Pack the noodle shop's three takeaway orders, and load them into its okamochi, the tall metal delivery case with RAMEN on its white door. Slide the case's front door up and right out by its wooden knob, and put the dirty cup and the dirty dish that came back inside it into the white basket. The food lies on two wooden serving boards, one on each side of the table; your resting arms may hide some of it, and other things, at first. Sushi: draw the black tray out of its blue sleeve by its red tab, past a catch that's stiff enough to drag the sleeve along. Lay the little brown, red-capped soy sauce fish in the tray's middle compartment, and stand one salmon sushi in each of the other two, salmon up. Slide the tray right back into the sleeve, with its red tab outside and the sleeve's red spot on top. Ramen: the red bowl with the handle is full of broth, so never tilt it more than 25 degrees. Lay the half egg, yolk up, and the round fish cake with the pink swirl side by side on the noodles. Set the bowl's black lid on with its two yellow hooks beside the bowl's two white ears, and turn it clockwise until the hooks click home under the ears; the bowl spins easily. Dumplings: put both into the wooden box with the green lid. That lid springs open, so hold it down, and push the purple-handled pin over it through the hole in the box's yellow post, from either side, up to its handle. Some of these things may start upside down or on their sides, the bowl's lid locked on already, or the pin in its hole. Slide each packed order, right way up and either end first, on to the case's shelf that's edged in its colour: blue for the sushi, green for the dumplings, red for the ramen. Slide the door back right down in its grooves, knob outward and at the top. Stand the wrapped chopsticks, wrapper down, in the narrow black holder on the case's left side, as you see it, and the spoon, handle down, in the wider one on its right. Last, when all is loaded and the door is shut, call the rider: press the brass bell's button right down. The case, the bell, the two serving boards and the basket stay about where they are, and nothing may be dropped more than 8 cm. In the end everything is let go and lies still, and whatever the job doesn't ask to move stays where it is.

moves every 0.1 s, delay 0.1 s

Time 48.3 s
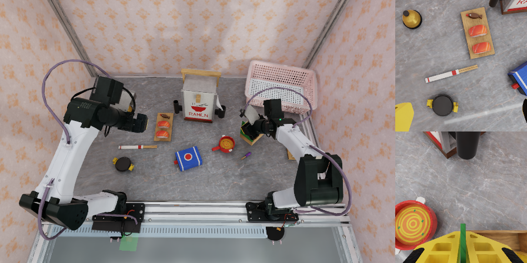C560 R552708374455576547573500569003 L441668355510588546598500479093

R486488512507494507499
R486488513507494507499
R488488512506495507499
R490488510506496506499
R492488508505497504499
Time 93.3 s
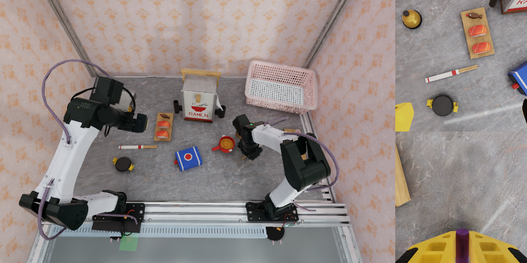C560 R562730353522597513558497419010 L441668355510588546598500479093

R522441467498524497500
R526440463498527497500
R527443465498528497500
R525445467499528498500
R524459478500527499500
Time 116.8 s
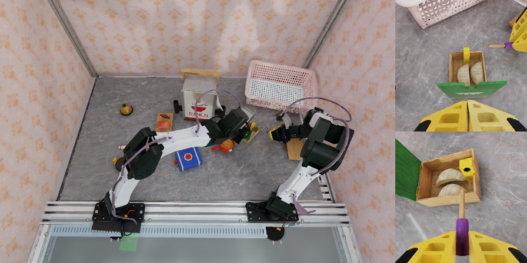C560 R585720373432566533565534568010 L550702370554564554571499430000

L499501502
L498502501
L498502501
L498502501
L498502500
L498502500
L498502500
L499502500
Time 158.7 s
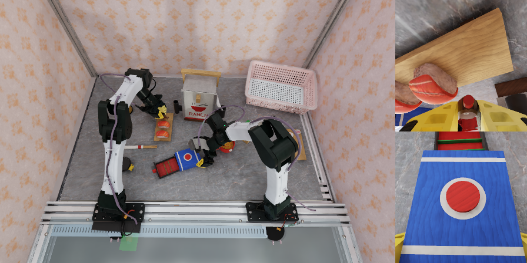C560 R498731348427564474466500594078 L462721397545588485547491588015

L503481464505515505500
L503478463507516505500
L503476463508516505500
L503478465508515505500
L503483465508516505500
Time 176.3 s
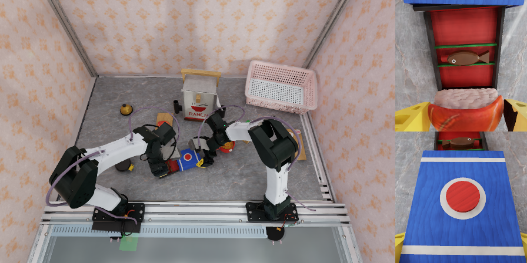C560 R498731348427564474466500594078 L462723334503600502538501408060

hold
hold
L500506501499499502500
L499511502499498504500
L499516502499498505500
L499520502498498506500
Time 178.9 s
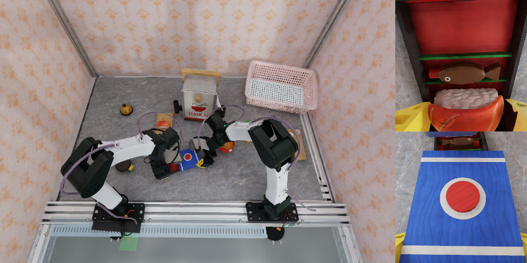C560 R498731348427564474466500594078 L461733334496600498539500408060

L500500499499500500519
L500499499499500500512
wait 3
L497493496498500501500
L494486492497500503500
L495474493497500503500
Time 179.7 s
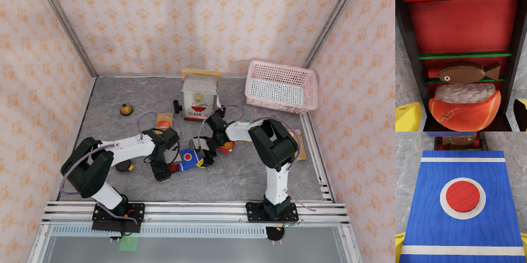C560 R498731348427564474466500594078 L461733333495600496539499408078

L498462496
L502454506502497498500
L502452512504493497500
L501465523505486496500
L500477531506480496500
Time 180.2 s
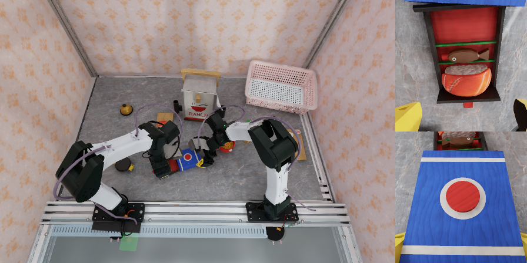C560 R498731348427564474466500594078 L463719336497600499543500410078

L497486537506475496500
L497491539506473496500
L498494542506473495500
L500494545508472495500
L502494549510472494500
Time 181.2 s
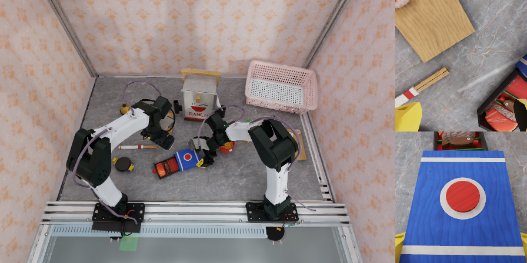C560 R498731348427564474466500594078 L460716363502600510589503455078

L500491556513471495500
L500491555513472495500
L500492544511479496500
L499495541511482496500
L499497538510485497500
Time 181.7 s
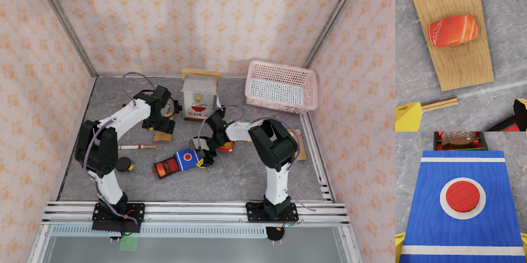C560 R498731348427564474466500594078 L461715376502598517598501481078

L499498539510486497500
L500498538510488497500
L499496531509491498500
L499498526508494498500
L499500523507496499500
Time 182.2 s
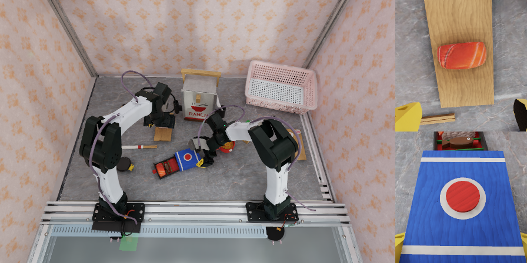C560 R498731348427564474466500594078 L461717382501598520600500493078

L499503522506497499500
L498505521506498500500
L498505520506498500500
L498504519506498499500
L497503518505498500500
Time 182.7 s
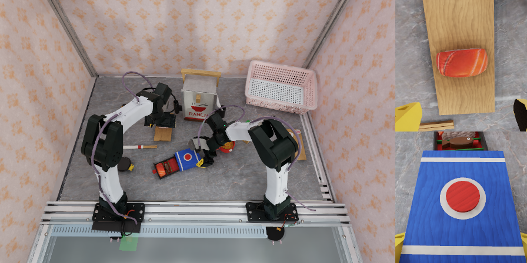C560 R498731348427564474466500594078 L461719383501598521600500493078

L497503516505498500500
L497502515505499500500
L498500515505499500500
L497500515505499500500
L497500514505499500500
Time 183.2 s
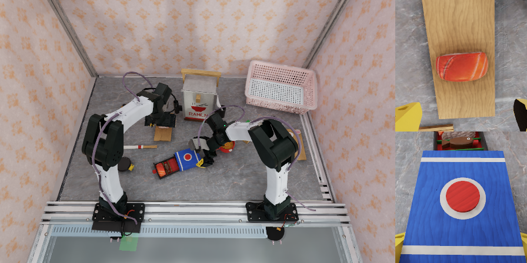C560 R498731348427564474466500594078 L461720384501598522600500494078

L497500513504499500500
L499499509503499500500
L500499506
L501498503
L501497502
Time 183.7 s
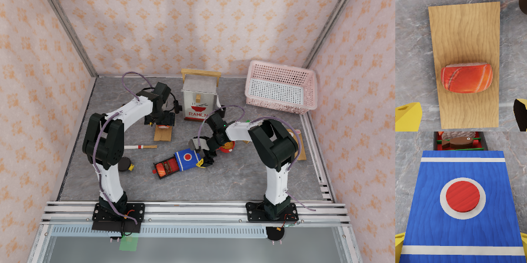C560 R498731348427564474466500594078 L460720387501597524600500495078

L501497502
L501497501
L501498501
hold
hold
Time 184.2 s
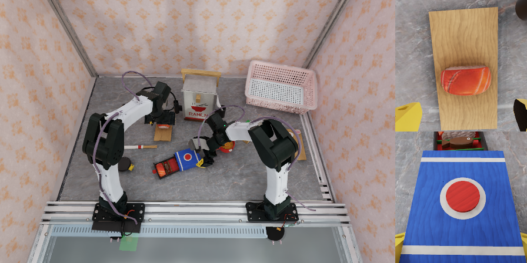C560 R498731348427564474466500594078 L460720388501597526600500495078

hold
L501505503501499499500
L502511507502498499500
L502517509
L501521507
L499521504
L498517501
L497517498
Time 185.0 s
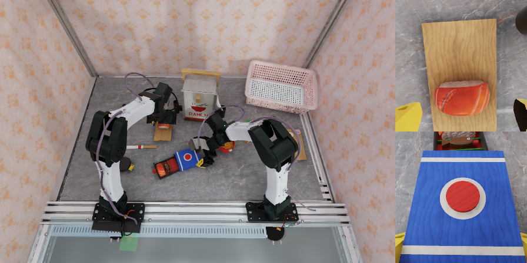C560 R498731348427564474466500594078 L462724392502596528600499495078

L496518495497498501500
L495520494497499501500
L495521493496499501500
L495520493496499501500
L496516493497499501500
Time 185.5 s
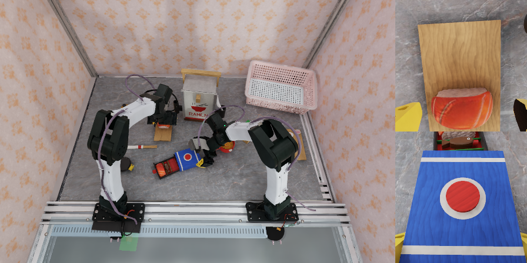C560 R498731348427564474466500594078 L462727392502596528600499496078

L496513493497499501500
L496511492
L496510492
L496510492
L496510492
L496509494
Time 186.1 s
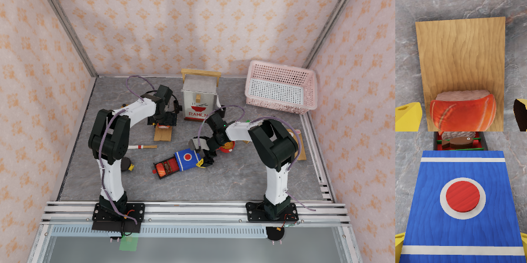C560 R498731348427564474466500594078 L461729391501596526600500496078

L498505497
L499503499
hold
hold
hold
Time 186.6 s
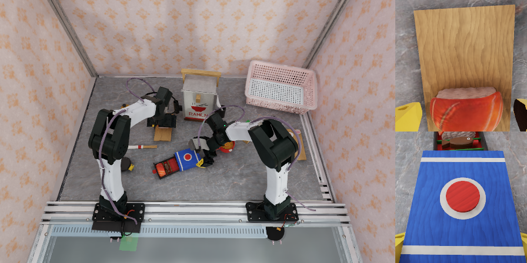C560 R498731348427564474466500594078 L461730390501597525600500496078

hold
L500500500500500500495
L500500500500500500495
L500500500500500500492
L500500500500500500492
L500500499500500500492
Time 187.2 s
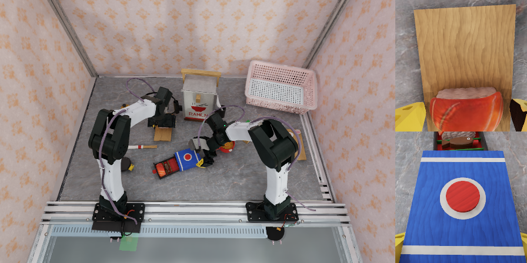C560 R498731348427564474466500594078 L461730390501597525600500497068

L500500500500500500492
L500500500500500500492
L500499500500500500492
L500499500500500500492
L500499500500500500495
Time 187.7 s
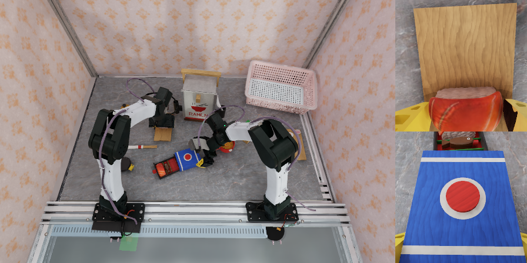C560 R498731348427564474466500594078 L460731390501597525600500497060

L500499500500500500495
L499493498499500500506
L498487496498500501500
L503476496499504500500
L508464497502507499500
L513462490505514497500
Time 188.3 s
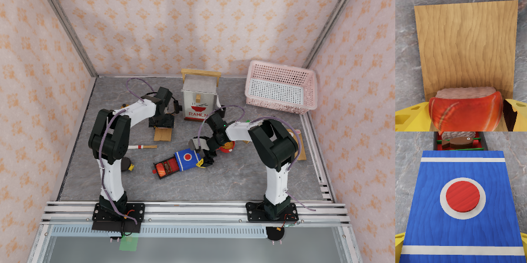C560 R498731348427564474466500594078 L460730390500597524600501496060

L518462482509522495500
L519467470509527494500
L523475463509531493500
L526480464509533492500
L526481466510533491500
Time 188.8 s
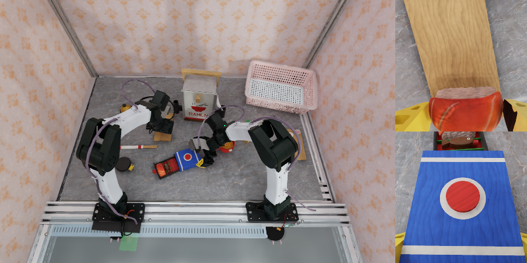C560 R498731348427564474466500594078 L462724377508596527596500472060

L527480468510533491500
L527479468511533490500
L528479467511533490500
L527481465511533490500
L527481464511533490500
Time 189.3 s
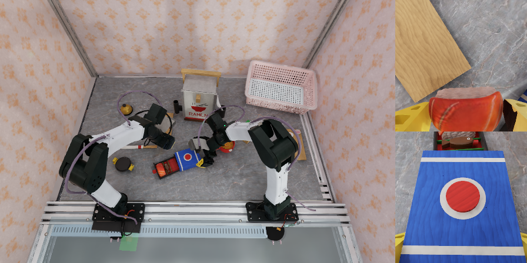C560 R498731348427564474466500594078 L466723362523594527581497442060

L526481464510533490500
L526481464510533490500
L526481465510532490500
L522483475509525491500
L521484478508523491500
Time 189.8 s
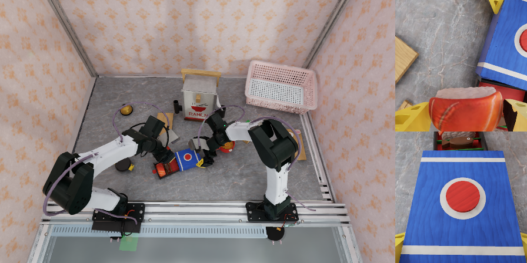C560 R498731348427564474466500594078 L470721348536590523558498419060

L521486480508521491500
L521487477508521491500
L519486481507518491500
L516489488506513492500
L513493493505510493500
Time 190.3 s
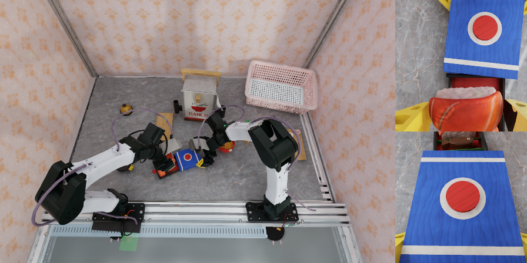C560 R498731348427564474466500594078 L473720342542588521545500410060

L512496494504508494500
L512497494503507494500
L512496495503507493500
L512497495503506494500
L512496495502506494500
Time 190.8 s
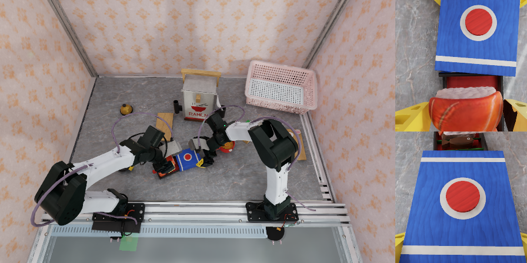C560 R498731348427564474466500594078 L472724341543588520543500410060

L512494496502506494500
L512493497502506494500
L511493497502506494500
L511493497502506494500
L511493496502506495500
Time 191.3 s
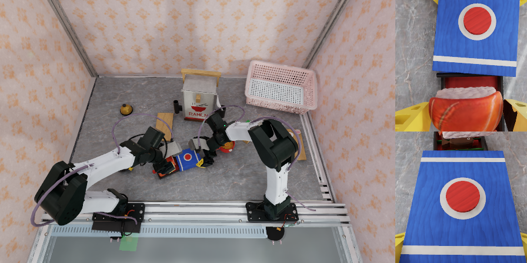C560 R498731348427564474466500594078 L473724341543588521543501410060

L511493496502506495500
L509493497502505495500
L507494498501503496500
L504495499501502497500
L502495500
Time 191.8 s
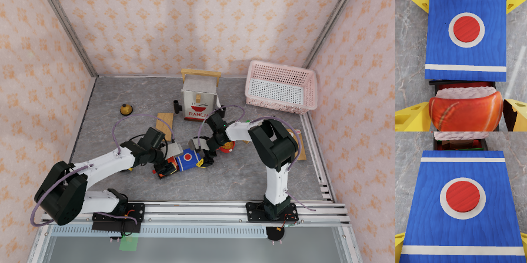C560 R498731348427564474466500594078 L475723340547586519538499408060

L501496501
hold
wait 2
L500504503501500501500
L501509504501500502500
L501515504
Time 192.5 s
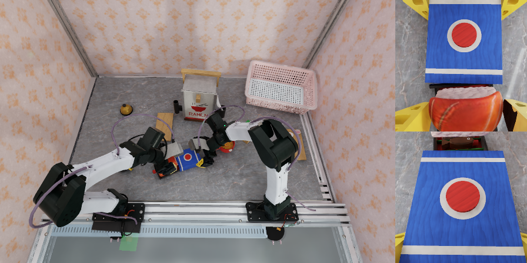C560 R498731348427564474466500594078 L476722340549585520537500407060

L499520502499500504500
L498522501498500504500
L498516501499500504500
L497514501499499503500
L497517500499499504500
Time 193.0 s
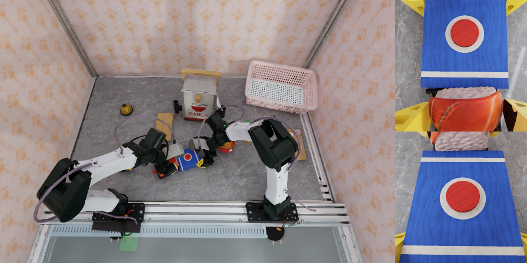C560 R498731348427564474466500594078 L476725340549585519537500407060

L496520499498499504500
L496522499498499504500
L495524498498499505500
L495523498498499505500
L495522498498499504500
L495521499498499504500
L495521499498499505500
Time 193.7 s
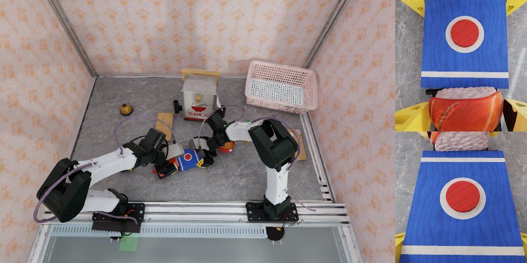C560 R498731348427564474466500594078 L476725340549585519537500407060

L495520499498499505500
L495520498498499505500
L495520499498499505500
L495521499498499505500
L495520498498499505500
L495520499498499505500
L495520499498499505500
L495520498498499505500
L495520499498499505500
L500500500500500500500
hold
L500503499
L499504499
L496501496497500503500
L493499492495500505500
L493489493495499506500
L493479496496499506500
L498478502499499504500
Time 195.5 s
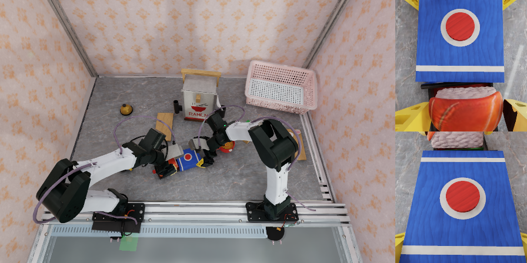C560 R498731348427564474466500594078 L476723339548586517536498407060

L499487505500499503500
L495501500498499504500
L494507498498499505500
L494510498497498505500
L493513498497498505500
L493514497497498505500
L493514497497498505500
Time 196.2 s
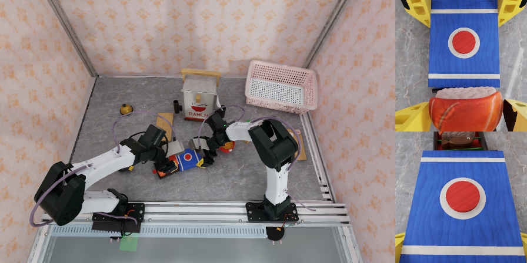C560 R498731348427564474466500594078 L477720340549585518536499407060

L494512499498498505500
L495510500498498505500
L495510500498498504500
L496508500499499503500
L497504500
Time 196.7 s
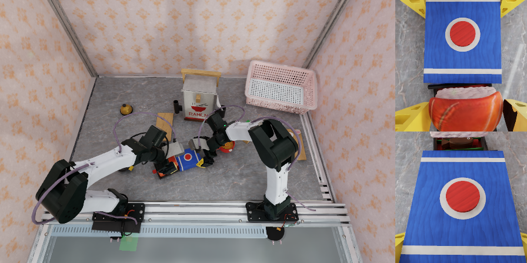C560 R498731348427564474466500594078 L476723339546587517536498407060

L498502501
hold
hold
hold
hold
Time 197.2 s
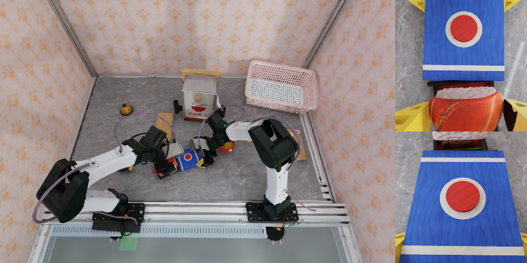C560 R498731348427564474466500594078 L475723339545588517537499407060

L501503503501499500500
L503507505503499499500
L503511505
L502513503
L503510503
L503506503
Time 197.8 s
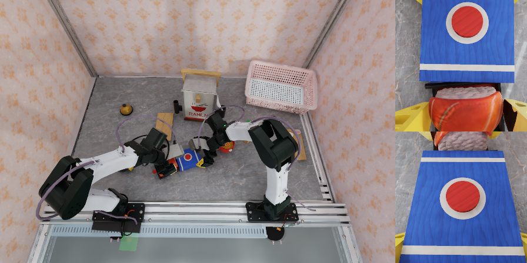C560 R498731348427564474466500594078 L475728340544588518537500407060

L503504502501499499500
L502505500
L501507498499499500500
L500508497498500501500
L500506498
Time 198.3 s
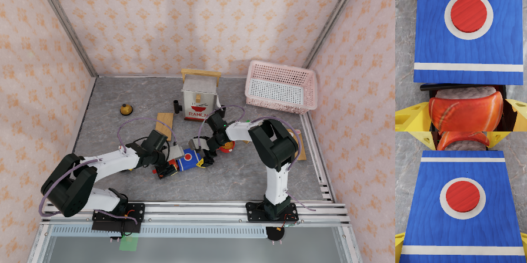C560 R498731348427564474466500594078 L475731340544588518538500407060

L501503499
hold
hold
hold
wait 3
L501500499500500500519
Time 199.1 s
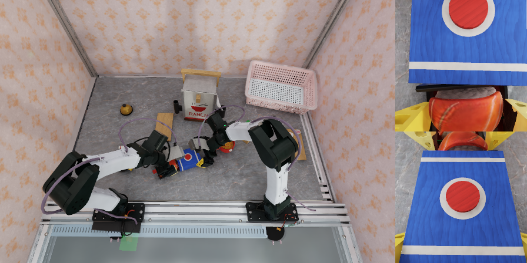C560 R498731348427564474466500594078 L475731340544588518537500407060

L500500499500500500519
L500500499500499500512
hold
hold
hold
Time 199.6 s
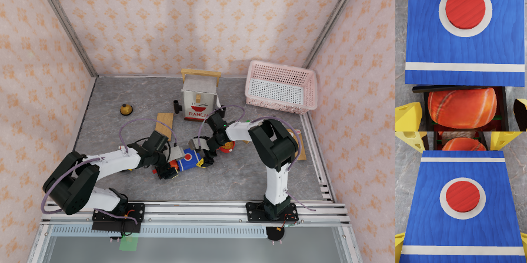C560 R498731348427564474466500594078 L475732340544588517538499407078

L495496497499500501500
L491493493497500502500
L488483490496501502500
L487473489496501502500
L492461492498503499500
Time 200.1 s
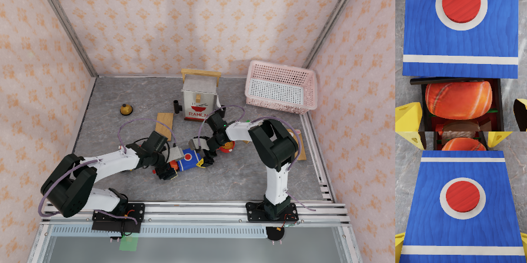C560 R498731348427564474466500594078 L473729337542589516538498408078

L497452497501505497500
L489463491504508490500
L479478483506510484500
L469496474506510482500
L469508467506512481500
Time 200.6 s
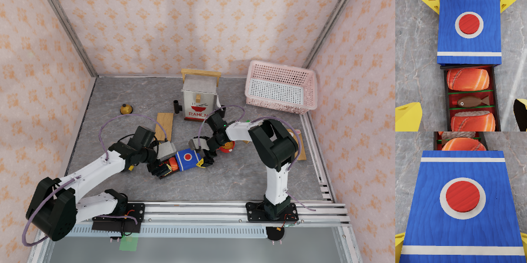C560 R498731348427564474466500594078 L466718337553581524538503407078

L479508470506513483500
L483506475506512484500
L487503478506511485500
L487503480505509487500
L491502480505509488500
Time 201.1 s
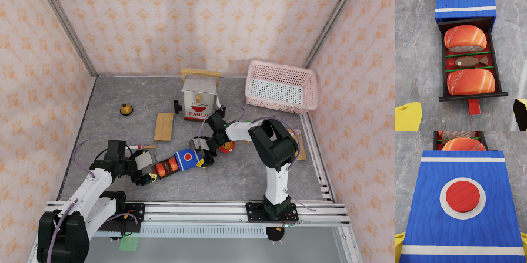C560 R498731348427564474466500594078 L453724332565570529537504407078

L499498482503509490500
L501498484501506491495
L501499486498504492495
L499501487496500492492
L500501488496500492492
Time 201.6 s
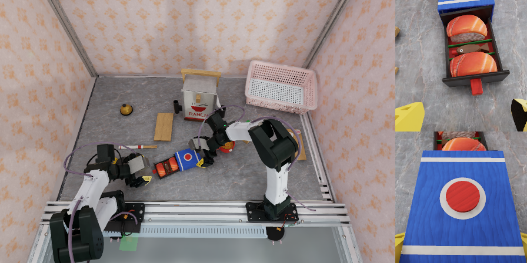C560 R498731348427564474466500594078 L449725331568566532536508407072

L500500488496500492492
L500500489496499492492
L500500489496499492492
L504498489496500492492
L506496489497501493492
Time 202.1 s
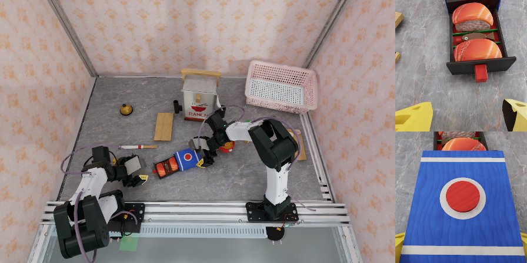C560 R498731348427564474466500594078 L446727331567565534540506409057

L508495489497502493492
L508495489496502493492
L508496489496501493492
L508495489496501493492
L507496491496501494492
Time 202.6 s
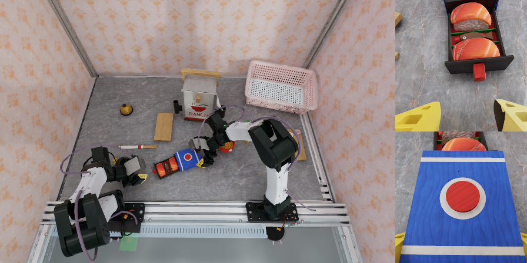C560 R498731348427564474466500594078 L446726330569564533539505408042

L506498492496501495492
L503498495498500497494
L501499497
hold
hold
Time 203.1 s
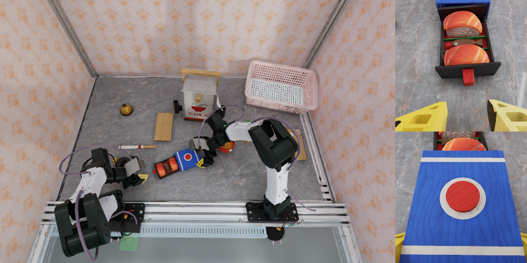C560 R498731348427564474466500594078 L448725328572562531539501408034

hold
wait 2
L502503509501496501500
L505506518502492501500
L510509521504493502500
L509508524505493503500
